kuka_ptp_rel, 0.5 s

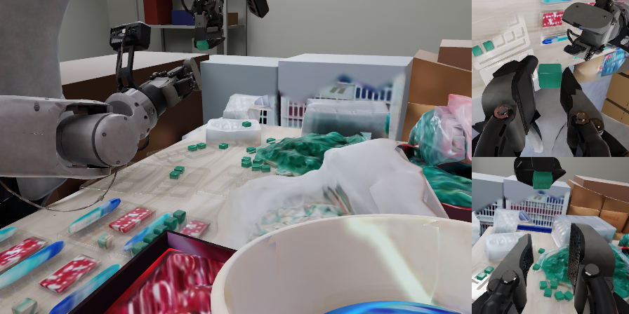R joints -70 -61 39 -92 -81 -28 -34, 319 86 248, 18 94 29, 96 -23 17, 30. L joints 108 47 -91 -125 -73 -13 -26, 320 168 299, 11 -63 -77, -5 -78 62, 17. Camera 627 -610 352, -28 90 -34, 96 30 -1

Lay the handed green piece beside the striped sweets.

R: PTP_REL {A1 5.11, A2 -4.72, A3 -3.05, A4 10.03, A5 -6.47, A6 -1.01, A7 -13.53}
R: GRIP(31.0)
L: PTP_REL {A1 9.41, A2 -4.58, A3 -3.00, A4 4.48, A5 8.69, A6 -11.75, A7 2.27}
L: GRIP(0.0)
